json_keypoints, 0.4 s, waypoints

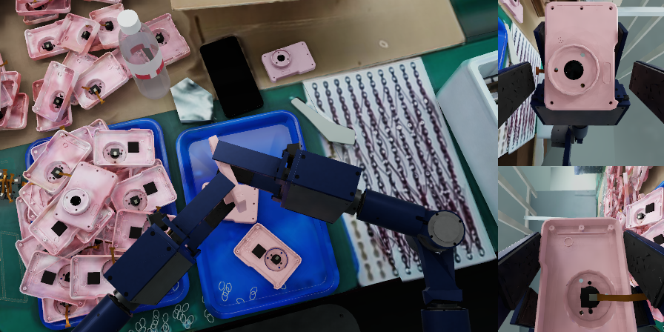R 446 -22 215, 54 84 0, 0 0 -100, 67. L 400 -7 216, 55 -83 0, 1 1 100, 86. Camera 239 -6 868, 28 -7 -96, -25 -97 -1
{"right": {"points": [381.0, -123.2, 214.8, 445.6, -22.2, 258.4, 445.7, -22.1, 171.6]}, "left": {"points": [333.3, 92.9, 216.0, 400.2, -6.6, 269.3, 399.2, -7.7, 163.3]}}

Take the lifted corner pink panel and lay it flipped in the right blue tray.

{"right": {"points": [381.4, -123.3, 214.5, 445.7, -22.0, 252.4, 445.9, -22.1, 176.6]}, "left": {"points": [335.1, 86.6, 216.0, 402.0, -12.8, 254.9, 402.0, -13.4, 178.5]}}
